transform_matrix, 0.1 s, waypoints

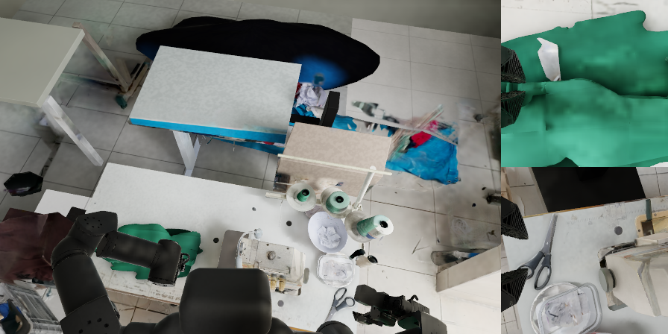R 138 -401 214, 11 29 -95, 94 -35 0, 36. L 294 250 48, 23 10 -97, 97 -14 21, 9. Camera 31 -49 1401, 46 2 -89, 4 -100 0
right matrix: 0.328 0.938 0.111 0.138 0.893 -0.346 0.289 -0.401 0.309 0.005 -0.951 0.214; gripper: 0.036
left matrix: 0.111 0.967 0.229 0.294 0.985 -0.137 0.102 0.250 0.130 0.214 -0.968 0.048; gripper: 0.009

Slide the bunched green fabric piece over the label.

right matrix: 0.326 0.939 0.109 0.138 0.893 -0.344 0.290 -0.401 0.310 0.002 -0.951 0.214; gripper: 0.037
left matrix: 0.101 0.970 0.221 0.290 0.986 -0.127 0.108 0.252 0.133 0.207 -0.969 0.071; gripper: 0.000
